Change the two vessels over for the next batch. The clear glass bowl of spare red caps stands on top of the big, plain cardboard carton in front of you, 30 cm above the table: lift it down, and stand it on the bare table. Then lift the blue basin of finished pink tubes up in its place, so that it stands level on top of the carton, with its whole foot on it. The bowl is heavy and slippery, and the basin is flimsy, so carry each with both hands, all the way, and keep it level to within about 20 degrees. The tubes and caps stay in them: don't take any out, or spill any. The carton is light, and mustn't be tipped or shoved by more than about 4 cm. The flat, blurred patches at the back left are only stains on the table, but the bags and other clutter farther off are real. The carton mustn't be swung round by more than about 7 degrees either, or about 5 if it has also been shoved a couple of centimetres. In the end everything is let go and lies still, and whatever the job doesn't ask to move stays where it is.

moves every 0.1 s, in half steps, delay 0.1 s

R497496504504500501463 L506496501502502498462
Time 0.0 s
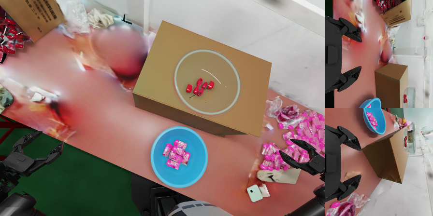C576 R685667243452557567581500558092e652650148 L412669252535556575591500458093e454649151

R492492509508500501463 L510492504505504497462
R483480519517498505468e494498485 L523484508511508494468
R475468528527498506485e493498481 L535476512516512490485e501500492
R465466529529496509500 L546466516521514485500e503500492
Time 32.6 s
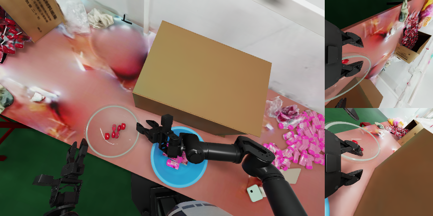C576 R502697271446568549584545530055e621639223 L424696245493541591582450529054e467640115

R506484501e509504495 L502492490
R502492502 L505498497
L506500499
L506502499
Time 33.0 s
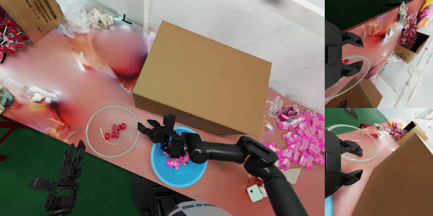C576 R503695271446568549584545530055e624639222 L424694244493541591582451529054e467639113

L506502499
L508502499
L508502499
L506502499
L506502499
L506502499
L508502499
L508502499
L506500501
L506500501
L506500499
L504500499
L504502501
L504502501
L504500501
L504500501
L504502501
L504502499
L504500501
L504500501
L504502501
R509492497502500502500 L514494500498504498500
R517484495505502505500 L522488500
R536466488510506514500 L542470501500510498500
R550452478515506519500 L565458500500516498500
R566442468515508521500 L581444501500518498500
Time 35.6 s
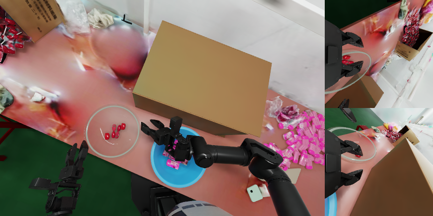C576 R510687270442559557581550531055e633640218 L432689244500542591583449524054e466636111

R573434459514508525500 L589434500500520498500
R567434460512508526500e586508431 L583430499502520502500
R561442463508506524500e572506433 L573432498503516505500
R543460474503504517500 L555456497502512502500
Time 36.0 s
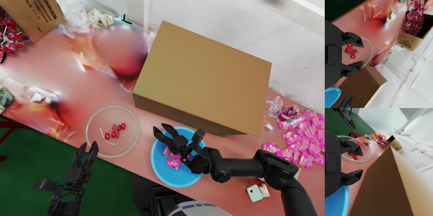C576 R524673263437542565573561532055e649641208 L448675244511541591585450512054e466631107

R529482482501504508500 L537480496502508500500
R523488485501504506500 L527490496500506500500
R523490485 L529490499500506500500
R523490485501502504500 L531490499500506500500
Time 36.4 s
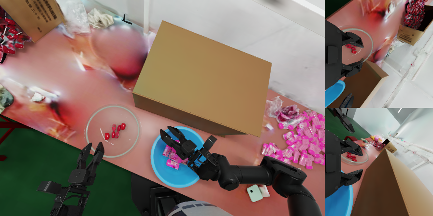C576 R530670260437539567571564530055e656640201 L454672244515540591586450508054e466629105

R518488489 L527492498500506500500
R519502485 L527498496
R523504485500502502500 L525504494498504500500
R525508484498504500500 L527506494498506500500
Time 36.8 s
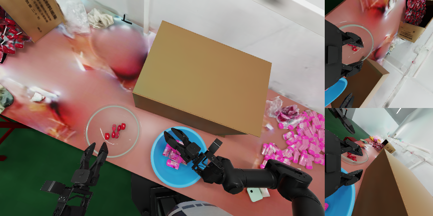C576 R534669258437537568570564530055e659639199 L458670243517540590587450506054e466628104

R523508483 L525506494
R525506486498502500500 L529506495498504498500
R525508486498504500500 L529506495496504497500
R523508483e516498474 L525506494496506497500
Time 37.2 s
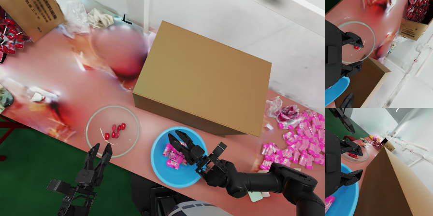C576 R539670255439538569571564528055e663637195 L462671243519541589587450504054e467628104

R523508483498502502500 L525504496498506498500
R523508485498504502500 L525506496
R522508487498504500500 L525508494496504499500
R523510485 L523508494496504499500
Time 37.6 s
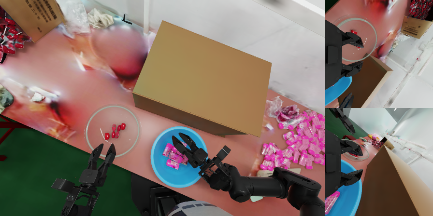C576 R545671252441539571572565525055e667636191 L467673242522542588586450503054e467628104

R525512486496502499500 L523508494496504497500
R523512483 L523510494
R523510483496502499500 L523510494496504499500
R523512483 L526508492496506499500
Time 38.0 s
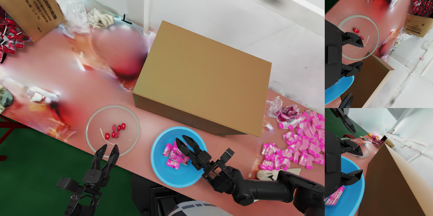C576 R550674250442541571573565523055e670633188 L470674241524544587586449502054e467627103

R521510485498502500500 L523508494496504497500
R521510485496504499500 L523508494496504497500
R521510483 L523508494
R523512483498502500500 L523508494498504500500
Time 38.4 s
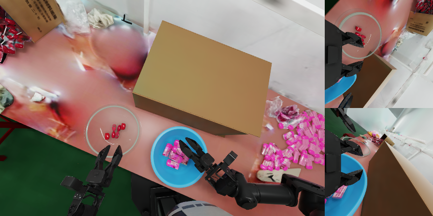C576 R554675247444542571573565520055e672631185 L474676240526545585586449501054e467627103

R525512484496502499500 L524510492496504499500
R523510483496502499500 L524510492496504497500
R523510485496504499500 L523510494496504497500
R523512483 L523510494496504497500
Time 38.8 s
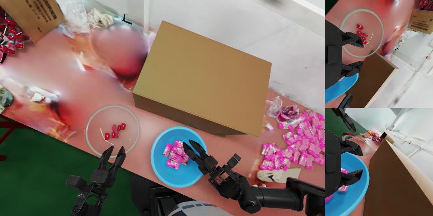C576 R559677244446544571574565517055e675628182 L478678239528547584585448500054e467627103

R521512485498502500500 L523508494496504499500
R521512483496502499500 L523506494496504499500
R523510483496502499500 L523506494498506498500
R523508483496504497500e510488477 L524508492498506498500
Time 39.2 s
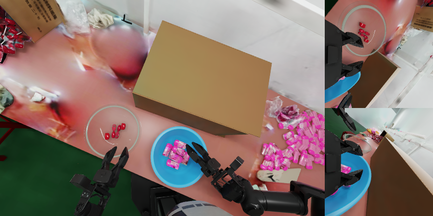C576 R564680241447546572575565514055e677625180 L481679238531548582585448499054e467627103

R523508483e510490477 L524510492
R523508483496504499500 L524510492496504499500
R525510486 L525508494496504497500
R523508485498502500500 L525508494496504497500
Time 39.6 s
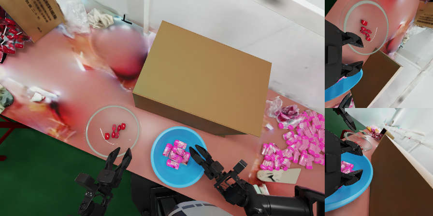C576 R568681239449547572576564511055e679623177 L484681237532549581585447498054e467627103

R523510483496502499500 L523506494496504499500
R521510483496504499500 L523504496498506500500
R523508483496504499500 L525506496
R523510481496502497500 L525508494498504498500
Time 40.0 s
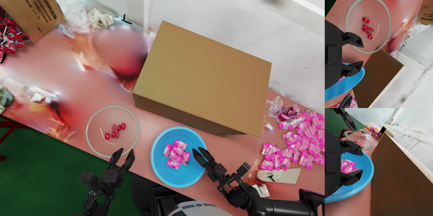C576 R574683236452549572577564508055e681620175 L488683236535551579585447497054e466627104

R523510481496502497500 L527506494496504497500
R523508481496504499500 L525506494496506497500
R523508481496504499500 L527504494498506498500
R521508481496502497500 L525506494
